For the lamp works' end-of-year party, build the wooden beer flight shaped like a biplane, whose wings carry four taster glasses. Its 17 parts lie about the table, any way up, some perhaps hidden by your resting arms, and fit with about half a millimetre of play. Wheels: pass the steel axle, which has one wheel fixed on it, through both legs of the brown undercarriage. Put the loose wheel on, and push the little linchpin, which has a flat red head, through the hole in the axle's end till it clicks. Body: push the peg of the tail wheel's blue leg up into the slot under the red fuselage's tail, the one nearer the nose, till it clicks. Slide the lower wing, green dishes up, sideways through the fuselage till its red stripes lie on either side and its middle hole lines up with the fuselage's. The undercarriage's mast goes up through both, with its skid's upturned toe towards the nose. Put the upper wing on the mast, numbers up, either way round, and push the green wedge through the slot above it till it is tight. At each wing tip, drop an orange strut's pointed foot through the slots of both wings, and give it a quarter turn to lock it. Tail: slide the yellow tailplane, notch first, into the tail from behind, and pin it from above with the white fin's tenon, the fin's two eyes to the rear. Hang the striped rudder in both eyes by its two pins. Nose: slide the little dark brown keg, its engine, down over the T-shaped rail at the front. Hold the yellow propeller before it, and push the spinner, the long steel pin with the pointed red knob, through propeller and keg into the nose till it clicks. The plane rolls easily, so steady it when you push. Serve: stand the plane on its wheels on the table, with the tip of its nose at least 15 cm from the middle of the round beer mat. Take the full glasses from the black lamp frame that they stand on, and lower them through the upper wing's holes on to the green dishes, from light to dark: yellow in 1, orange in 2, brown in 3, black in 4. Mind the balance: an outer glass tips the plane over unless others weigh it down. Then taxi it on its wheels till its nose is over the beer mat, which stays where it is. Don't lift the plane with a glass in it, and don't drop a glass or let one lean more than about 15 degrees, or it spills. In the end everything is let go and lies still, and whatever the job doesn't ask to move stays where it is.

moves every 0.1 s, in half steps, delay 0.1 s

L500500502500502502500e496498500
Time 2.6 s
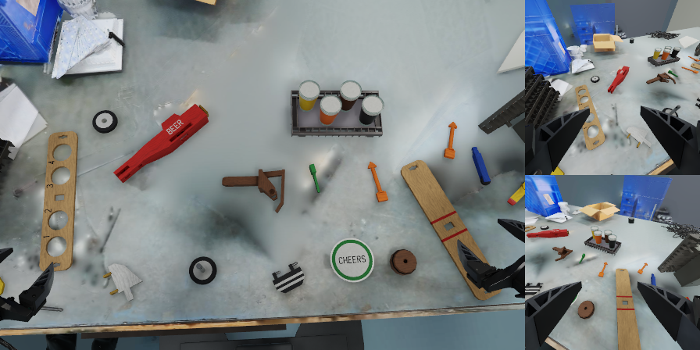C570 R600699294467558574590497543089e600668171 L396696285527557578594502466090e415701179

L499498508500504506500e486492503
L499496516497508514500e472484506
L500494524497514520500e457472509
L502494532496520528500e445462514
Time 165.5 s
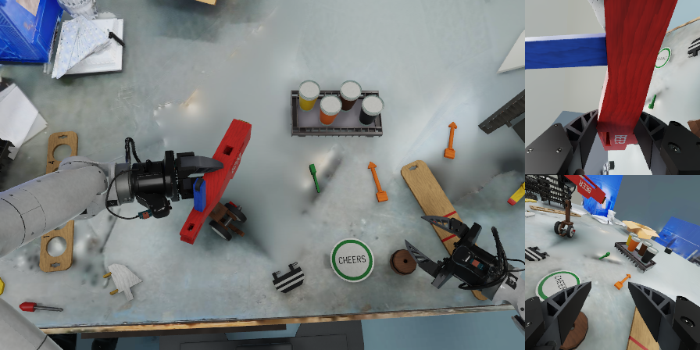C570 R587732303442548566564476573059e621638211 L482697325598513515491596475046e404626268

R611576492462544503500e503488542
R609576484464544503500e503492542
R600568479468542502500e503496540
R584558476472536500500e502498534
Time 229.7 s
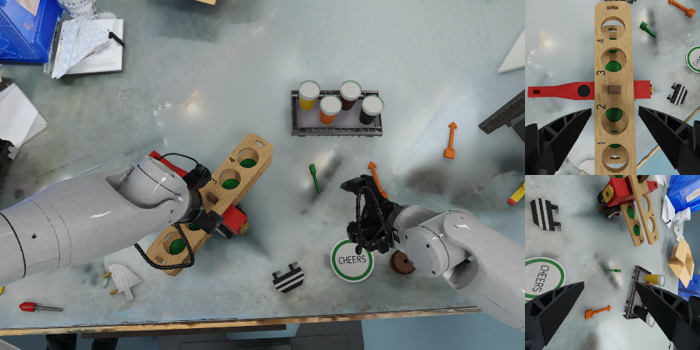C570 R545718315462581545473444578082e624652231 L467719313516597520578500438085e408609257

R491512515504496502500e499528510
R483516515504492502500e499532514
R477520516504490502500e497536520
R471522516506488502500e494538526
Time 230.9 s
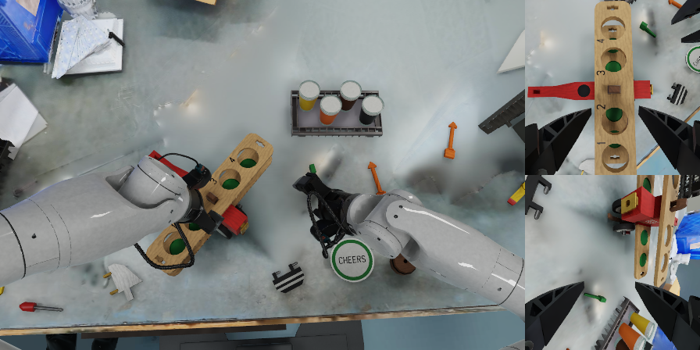C570 R522733323454579540437439548082e617667254 L467719313516597520578500438085e408609257

R471540512514464469500e465480568
R485538517516464465500e463470566
R498534522519464461500e462462561
R516532529519466459500e462454556
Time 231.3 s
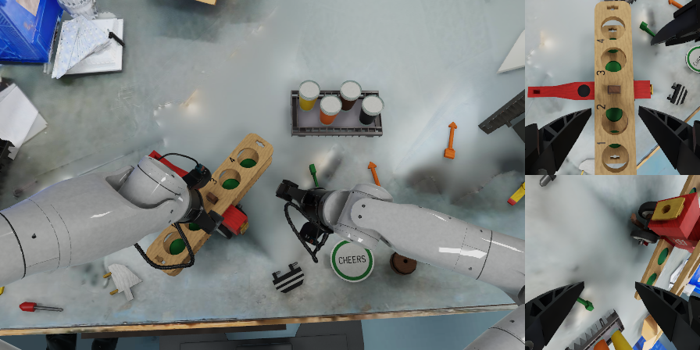C570 R519740327464585539414453521082e610662267 L467719313516597520578500438085e408609257

R530526536519470457500e462448550
R545518543521474455500e463444542
R553510546521476455500e466444534
R561502550519478457500e468444526
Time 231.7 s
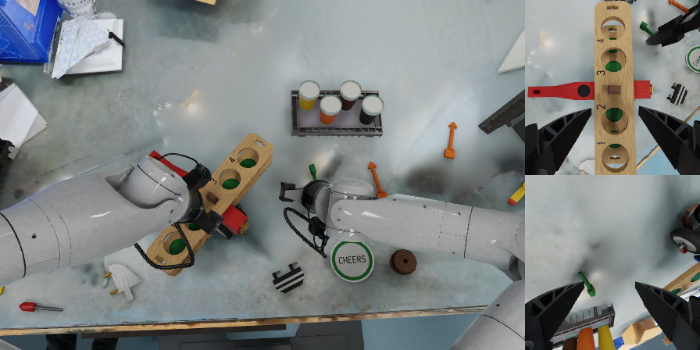C570 R526744335482587546402481496082e603652276 L467719313516597520578500438085e408609257

R565492553517482461500e471446520
R565484551517486463500e475450512
R557482544514488469500e477458508
R548482535512492475500e481466507
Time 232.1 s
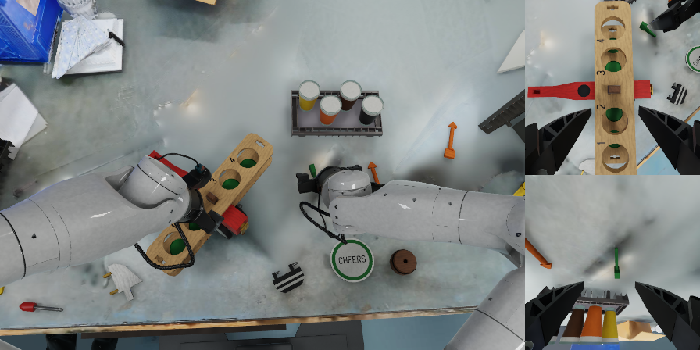C570 R539741345498584555402508484082e597642279 L467719313516597520578500438085e408609257

R538484529509494481500e486474503
R523492518505496488500e492486501
R509496509e496494502
hold
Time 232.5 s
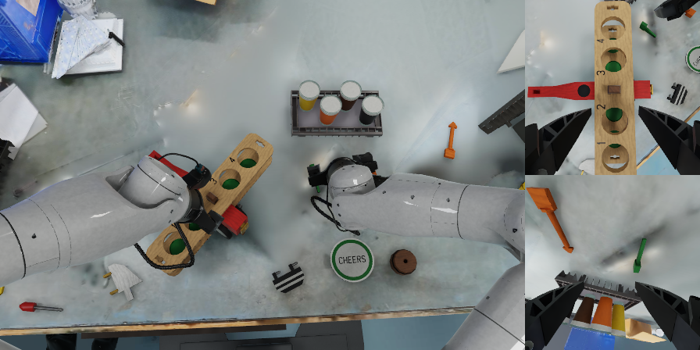C570 R544739349504581558403518482082e595638280 L467719313516597520578500438085e408609257

hold
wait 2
R486516495496498506500e489498507
R453546481485494519500e467492520
R436562475480494527500e450488531
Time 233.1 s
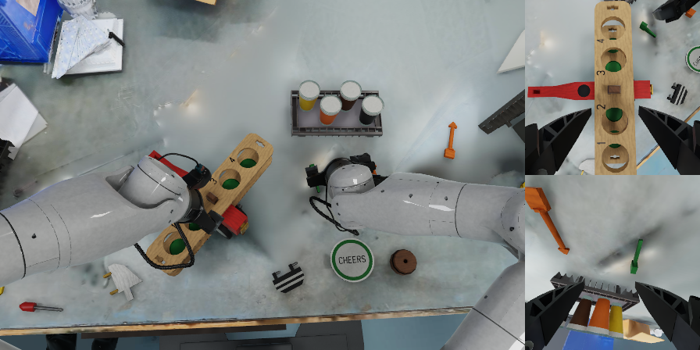C570 R539744347497584554403510479082e593637281 L467719313516597520578500438085e408609257

R451544485487494519500e454490525
R482518495496496506500e477496512
R498504502
hold
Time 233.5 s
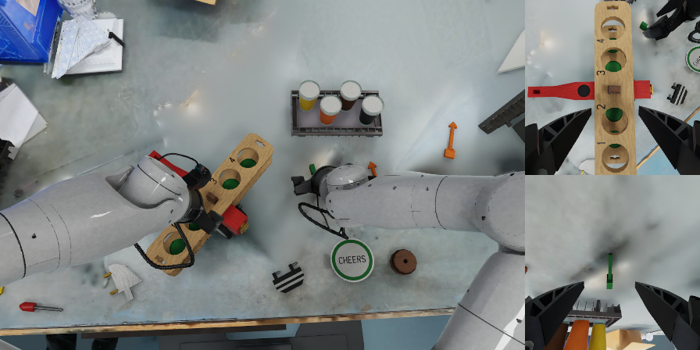C570 R533749345488587549403500476082e587636285 L467719313516597520578500438085e408609257

hold
hold
hold
R498506504500502502460
R496512506500502500460
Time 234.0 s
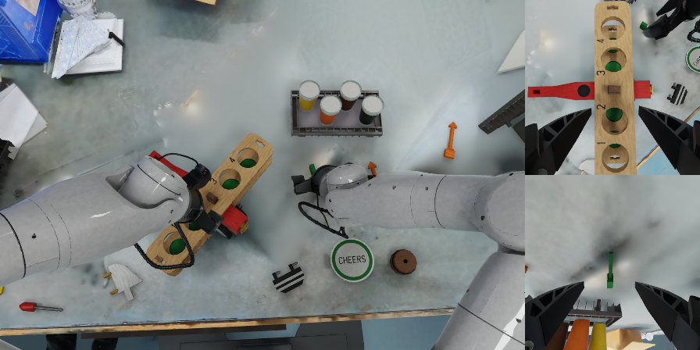C570 R533750345488587549403500477069e586636285 L467719313516597520578500438085e408609257

R495516508500502500465
R493514510500502500484
R495518510500500500494
R493518512
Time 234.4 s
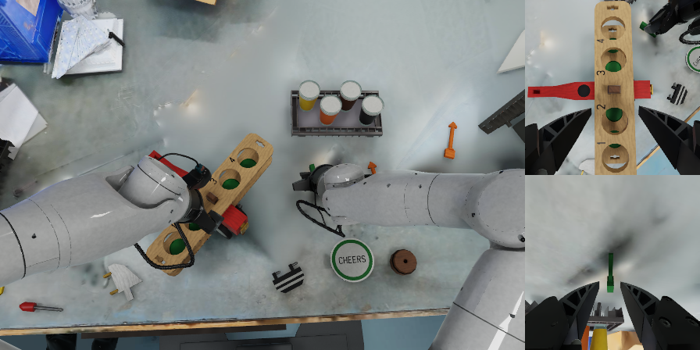C570 R532753347489587549403500477034e585638287 L467719313516597520578500438085e408609257

R497514508
R495512508
R495514508
R495514508
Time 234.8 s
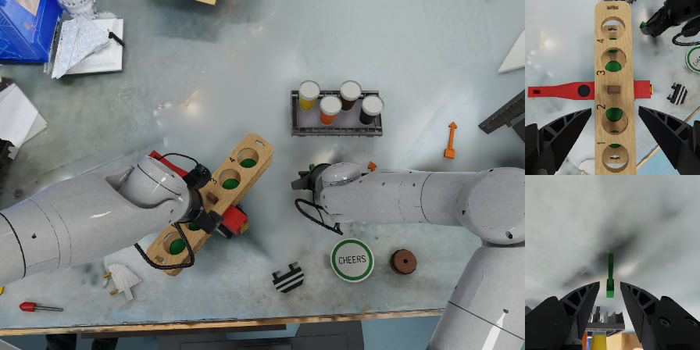C570 R532756348489587549403500477034e583641288 L467719313516597520578500438085e408609257

R498508506
R496504504
R496504504
R496504502
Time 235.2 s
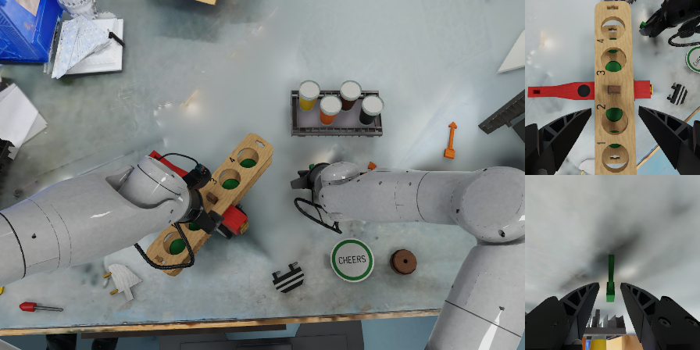C570 R531757349489587549403501477034e582642289 L467719313516597520578500438085e408609257

R498504502
hold
hold
R496500500500500500466
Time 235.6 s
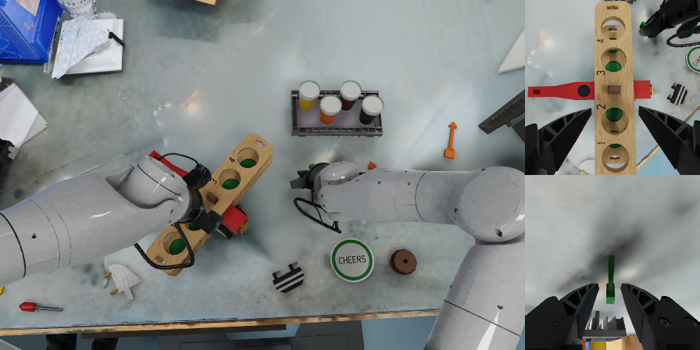C570 R531758350489587549403501477034e582642289 L467719313516597520578500438085e408609257

R496500500500500500466
R500500500500500500481
R502500500500500500490
R500500500500500500490
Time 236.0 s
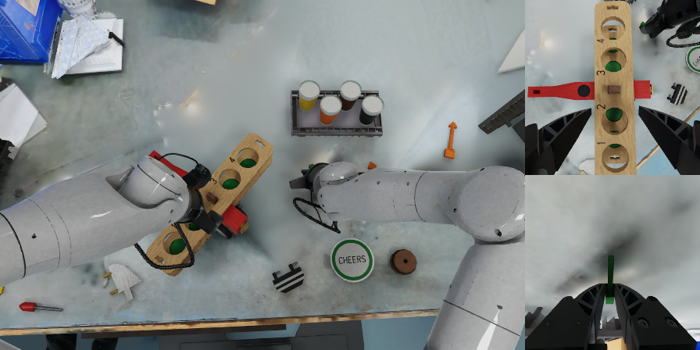C570 R531758350489587549403500477011e582642289 L467719313516597520578500438085e408609257

R500500500500500500490
R502492500
R502482500
R500478502
R500478500
R500478500
R500476500
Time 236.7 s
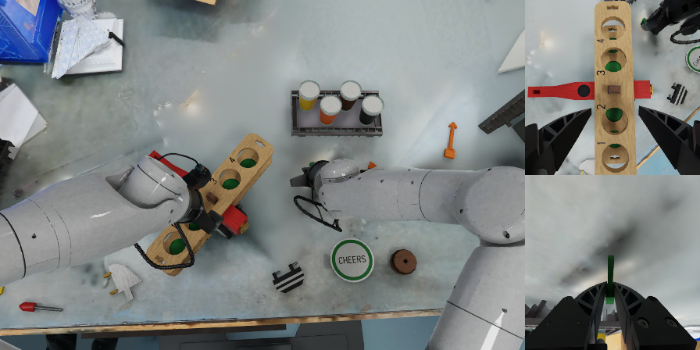C570 R531754350489587549403500477011e583640288 L467719313516597520578500438085e408609257

R500484500
R500494500
hold
hold
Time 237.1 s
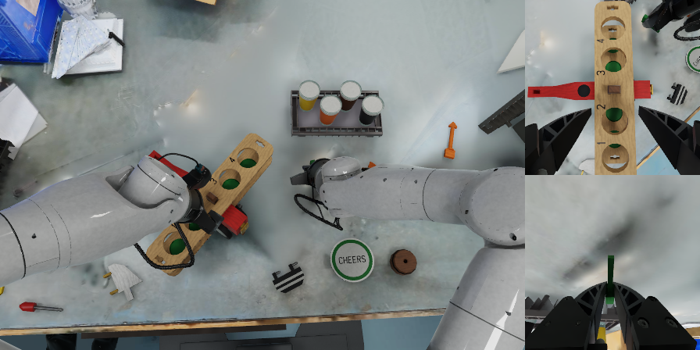C570 R531752350489587549403500477011e583638287 L467719313516597520578500438085e408609257

L502498506502500498500e500500500
L510494525506502494500e502502504
L520488552513504489500e503504510
L529482572517508485500e507506515
L536476589523512482500e511508521
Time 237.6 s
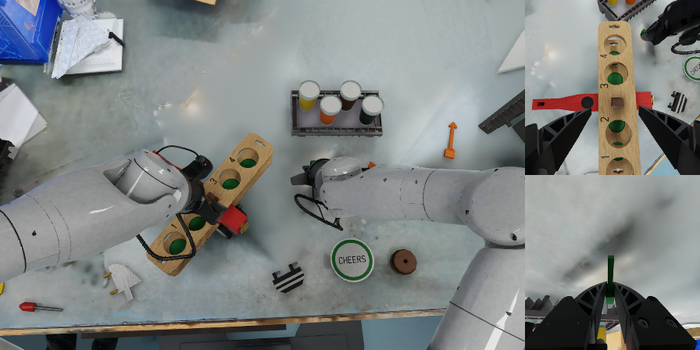C570 R531752350489587549403500477011e583638287 L471716323524593527576499435085e408610259

L541470599527518480500e510510523
L543466597527526480500e512514527
L544460593529534482500e514516529
L541462581529542486500e514518529
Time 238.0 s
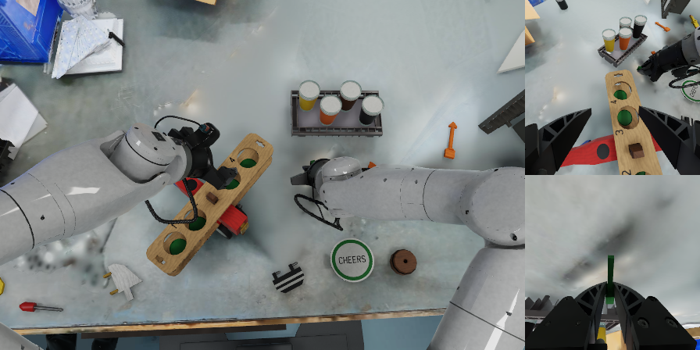C570 R531752350489587549403500477011e583638287 L481708343545580540562504422085e410613263

L534468564529548492500e516520531
L525480544524552498500e516522531
L510496523520558505500e516522531
L491512507517560513500e516524531
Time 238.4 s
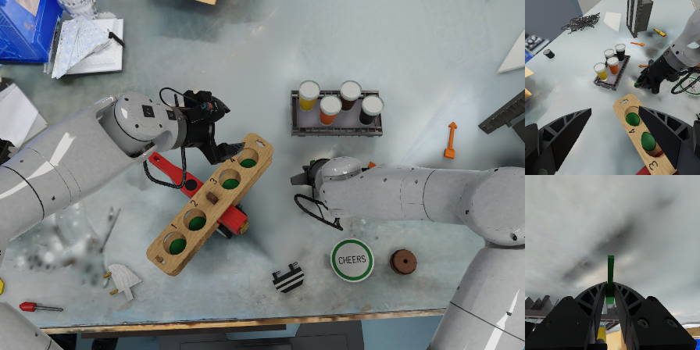C570 R531752350489587549403500477011e583638287 L486702353562572532527519406085e413617269

L472528492513560521500e516524529
L453540483506558526500e516524527
L435546479502556530500e514526525
L421548479500550532500e514524523
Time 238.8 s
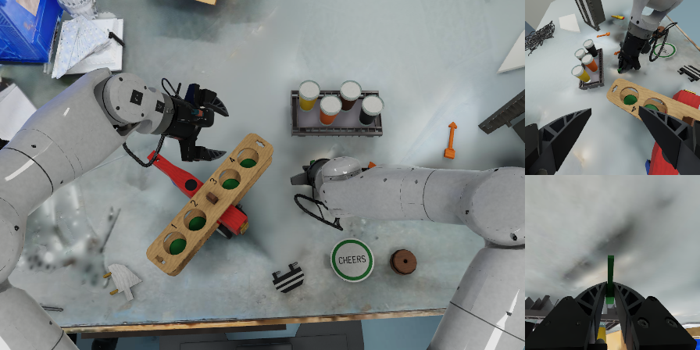C570 R531752350489587549403500477011e583638287 L477709349557582509480525405085e416621274

L415546480498542534500e513520519
L413540482496536534500e511518517
L425530487496530528500e509516515
L445522490497522520500e507512511
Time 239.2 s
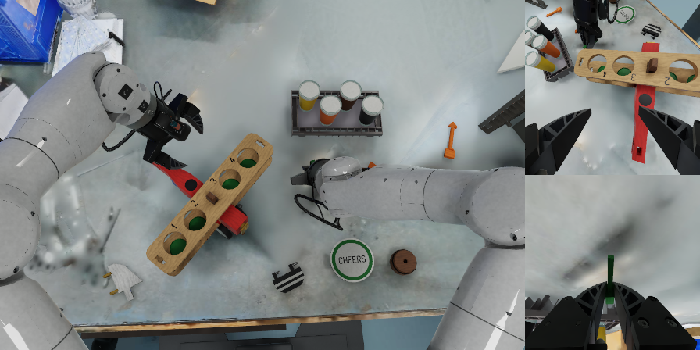C570 R531752350489587549403500477011e583638287 L459716345537593494450514414085e417625277

L468512494497512512500e506508506
L488506497498504504500e504504504
hold
hold
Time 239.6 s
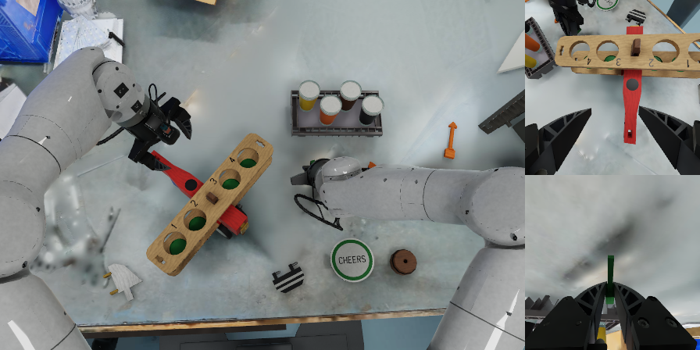C570 R531752350489587549403500477011e583638287 L454718344532594491446511417085e418626279

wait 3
L478518498497506508500e505510508
L432548495491514519500e513532521
L418556494489516521500e514540525
L456534497493506512500e507524513
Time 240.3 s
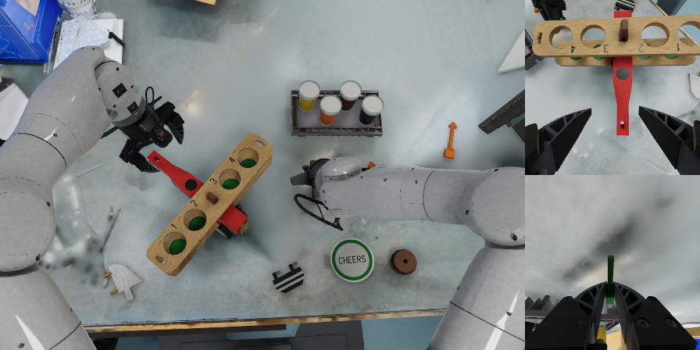C570 R531752350489587549403500477011e583638287 L444724344522596484438501421085e420629280

L490510499
hold
hold
hold
L502506500502500500462
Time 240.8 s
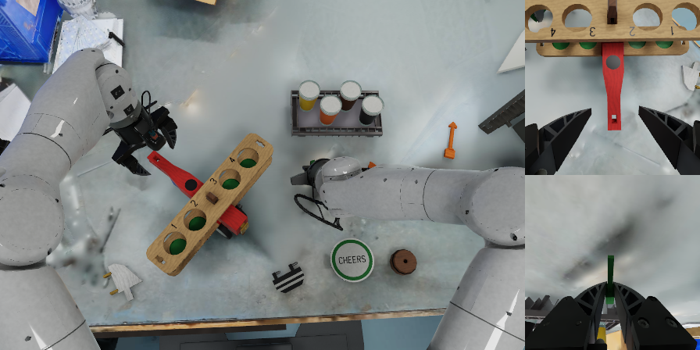C570 R531752350489587549403500477011e583638287 L443726343521596483438500421085e420632282

L504512498502500500462
L504514496500500500475
L500516496500500502493
L500514496
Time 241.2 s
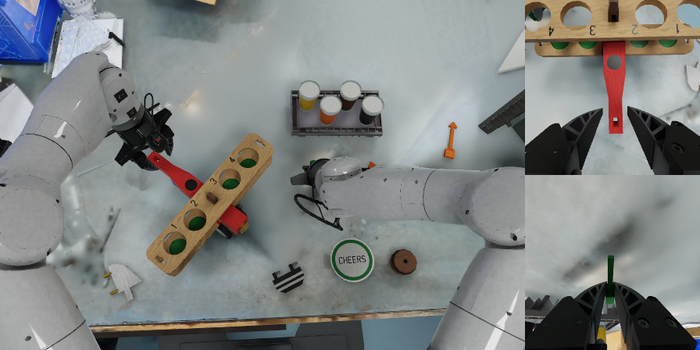C570 R531752350489587549403500477011e583638287 L443728343520597484438500422049e421632282

L502512496
L502512498
L502512496
L502512496
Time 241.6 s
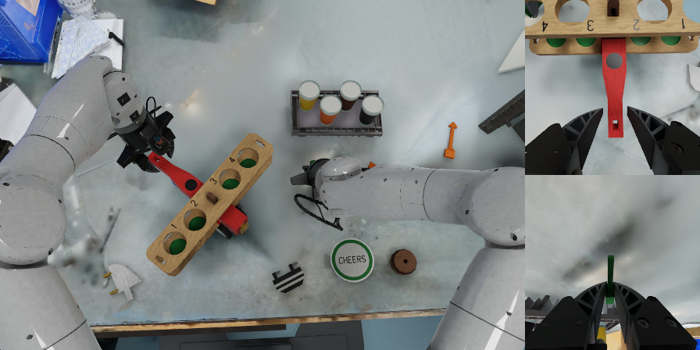C570 R531752350489587549403500477011e583638287 L444730343520597484438500422048e421633282

L502510498
L500508498
L500508498
L500508498
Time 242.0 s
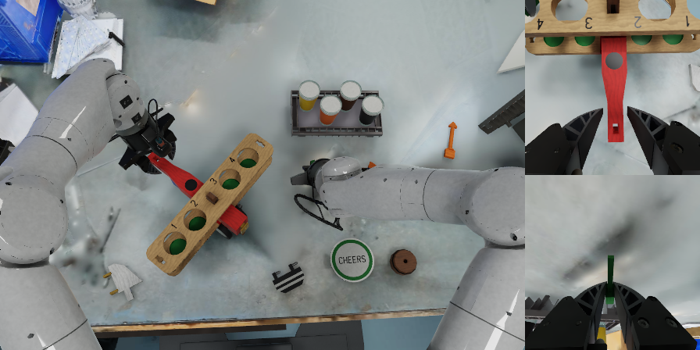C570 R531752350489587549403500477011e583638287 L444731343520597484438500422048e421633282

L500508498
L500508498
L502508498
L500508498
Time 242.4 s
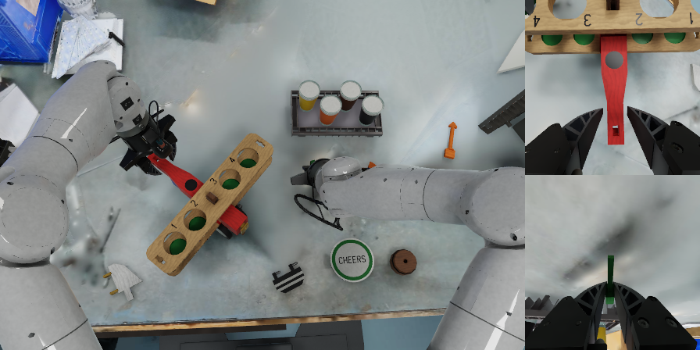C570 R531752350489587549403500477011e583638287 L445733342520597484438500422048e421634283

L500508498
L500508498
L502506498
L500504498
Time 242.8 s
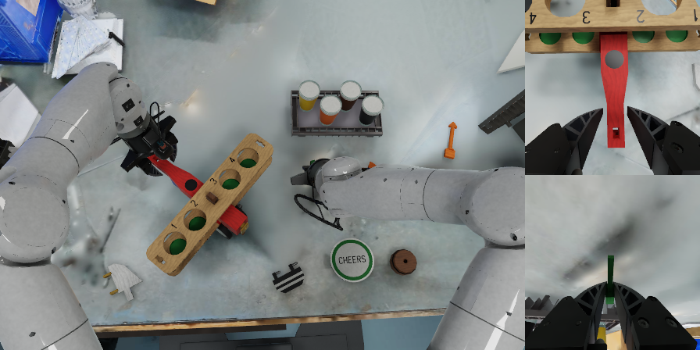C570 R531752350489587549403500477011e583638287 L445734342520597484438500422048e421634283

L500506498
L500506498
L500508498
L502508498
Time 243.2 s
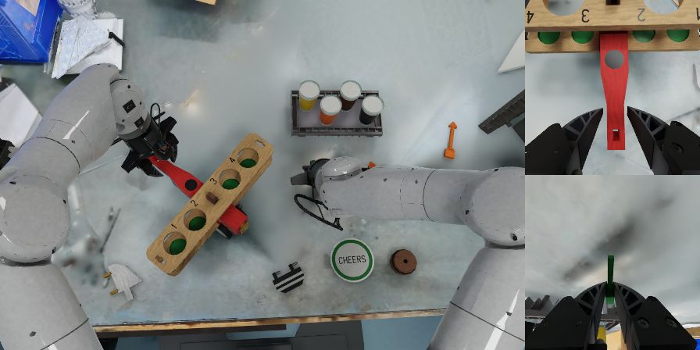C570 R531752350489587549403500477011e583638287 L445735342520597484438500422048e421634283

L500506498
hold
L500502500500500500460
L500502500500500500460
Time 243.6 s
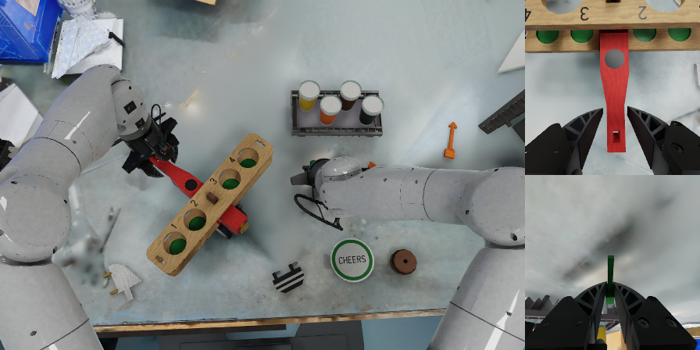C570 R531752350489587549403500477011e583638287 L445735342520597484438500422034e421634283

L500502498500500500467
L500500500500500500477
L500500500500500500477
L500500500500500500477
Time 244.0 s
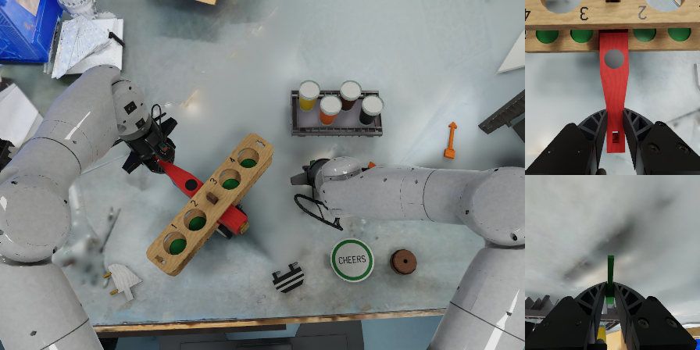C570 R531752350489587549403500477011e584636286 L445735342520597484438500422024e421634283

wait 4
R500468504e505478490
R502398506e516434469
R502344506e526404448
R498366500e522422449
R498438498e510466475
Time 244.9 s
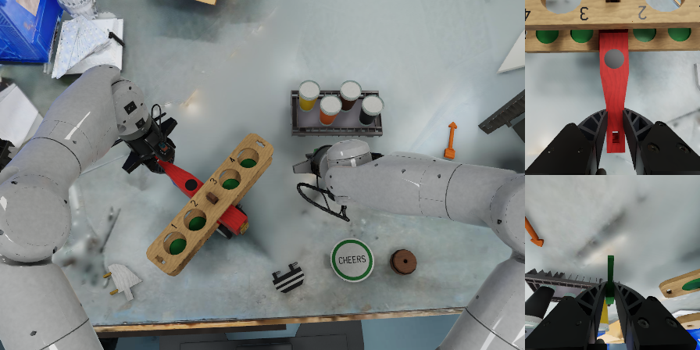C570 R531728350489587549403500477011e587626281 L445735342520597484438500422024e421634283

R500488498
hold
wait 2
R476492500500494500490e492498505
R410466502502476500490e467494516
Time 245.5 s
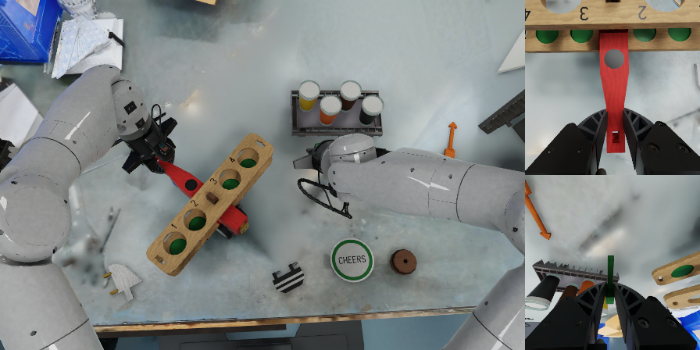C570 R530726349489587548403501476011e585622279 L445735342520597484438500422024e421634283

R328432496504456502490e438490528
R275410476504444502490e418488532
R267408450502440502490e412492530
R300422434502448504490e422496523
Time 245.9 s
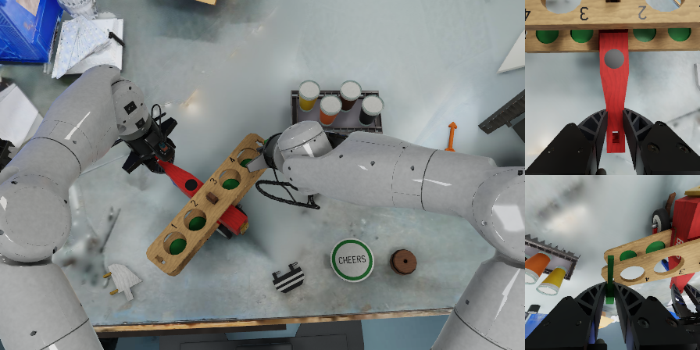C570 R491711344472586542418501443011e575620283 L445735342520597484438500422024e421634283

R369450449502468504490e449498513
R444478476500486502490e476500506
R486496495
hold
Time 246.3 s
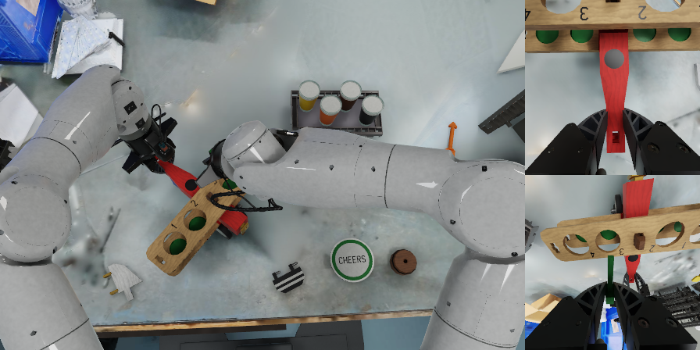C570 R475705338465586537427500432011e565621286 L445735342520597484438500422024e421634283

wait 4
R476520500500494500490e479512511
R426570493500482498490e436544532
R388610474498472498490e403572543
R400596465496476498490e416566530
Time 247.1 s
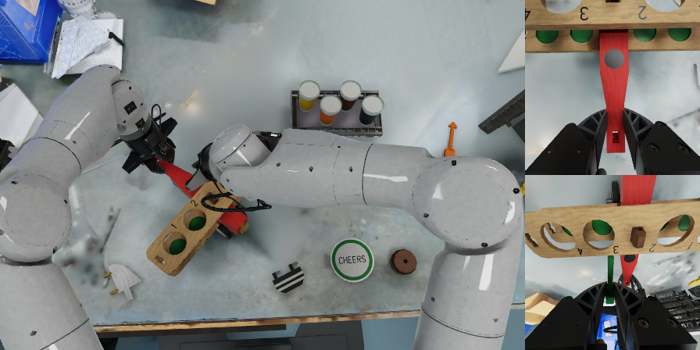C570 R462717336461586533436501423011e558626289 L445735342520597484438500422024e421634283

R451544481498490500490e459532513
R488508497
hold
hold
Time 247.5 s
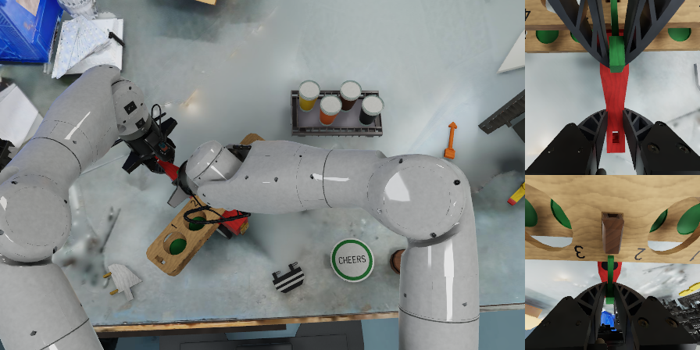C570 R455722333460586531439500421011e551632292 L445735342520597484438500422024e421634283

hold
R502500500
R504502498
R506504494
R506506496
R506506496
R506506496
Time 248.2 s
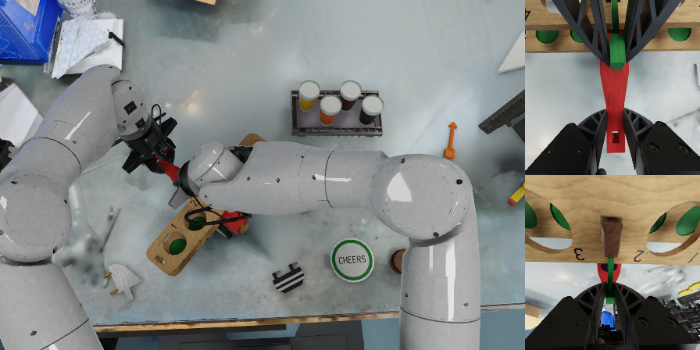C570 R456723333459586531439500421011e551632292 L445735342520597484438500422024e421634283

R508508495
R508506497500502500490
R506506498
R504504498
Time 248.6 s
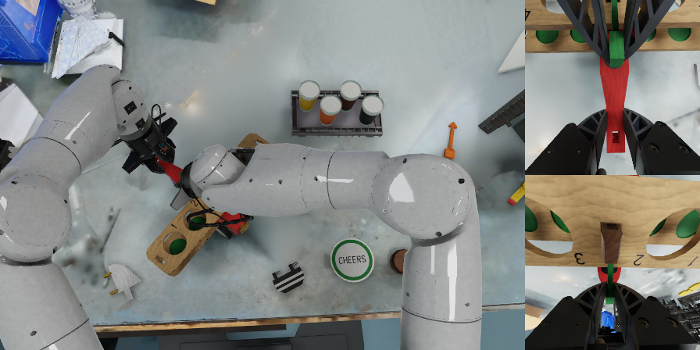C570 R457723332459586531439499421011e552632292 L445735342520597484438500422024e421634283

R502504498
R502504498
R502502498
R502502498
R502502498
R502502498
R502502498
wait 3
R502502500
R504502500
R504502498502498500490
hold
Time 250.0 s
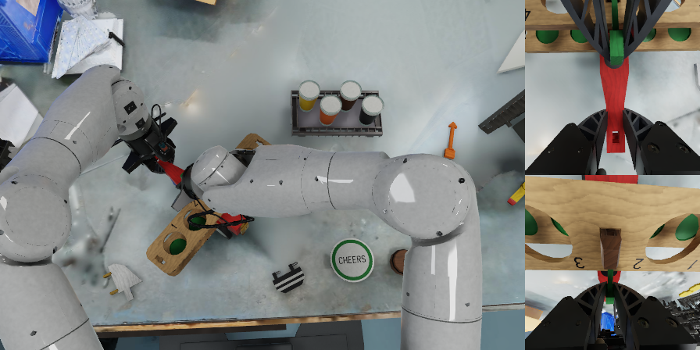C570 R457724332460586531439500421011e552632292 L445735342520597484438500422024e421634283

R504500498
R506500498
R506500496
R506500496
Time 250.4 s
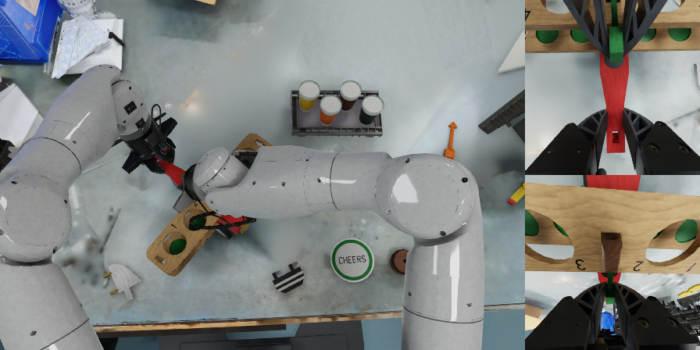C570 R458724331459586531439500421011e553632292 L445735342520597484438500422024e421634283

R506500496
R506500498
R506500498
R506500496
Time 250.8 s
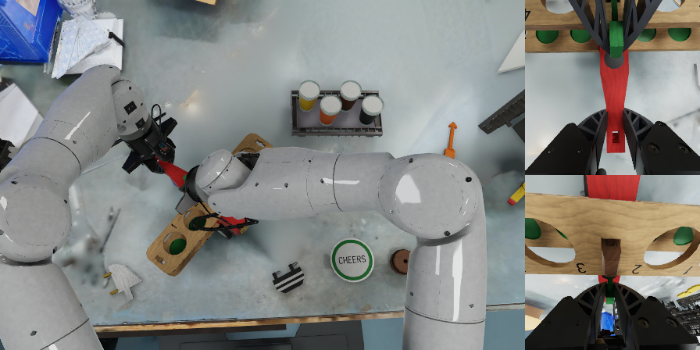C570 R459724330459586531439500421011e554631292 L445735342520597484438500422024e421634283

R504500498
hold
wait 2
R506500498
R508500495
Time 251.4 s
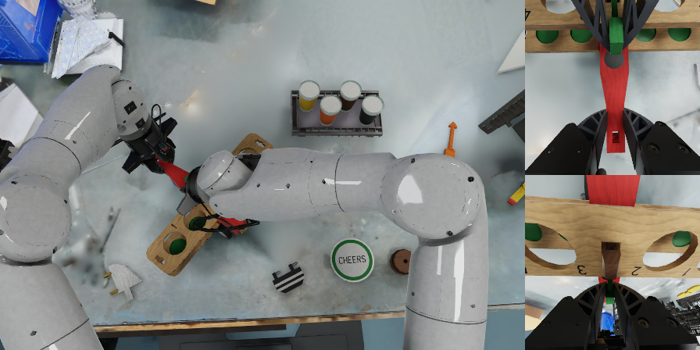C570 R460724330459586531439500421011e555631292 L445735342520597484438500422024e421634283

R511500493500502500490
R511502493
R509502493
R506502494498502500490
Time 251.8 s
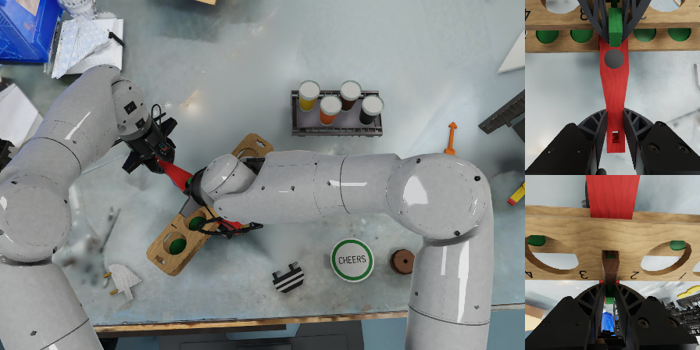C570 R462724329459586532439500421011e556631292 L445735342520597484438500422024e421634283

R506502494
R506502494
R504502494
R504502494
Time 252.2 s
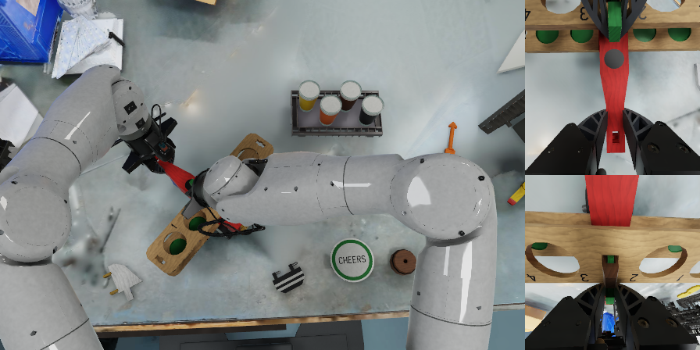C570 R462724328460586531438500422011e557631292 L445735342520597484438500422024e421634283

R504502494
R504502494
R506502494
R506502494
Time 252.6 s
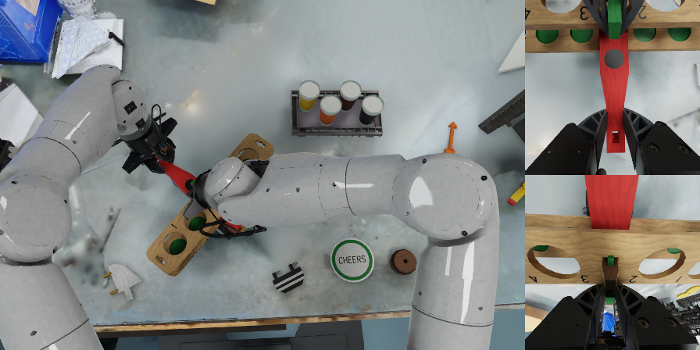C570 R463724327459586532438499422011e558630292 L445735342520597484438500422024e421634283

R507502492
R507502492
R507502492 L496502502
R507502492 L494502502
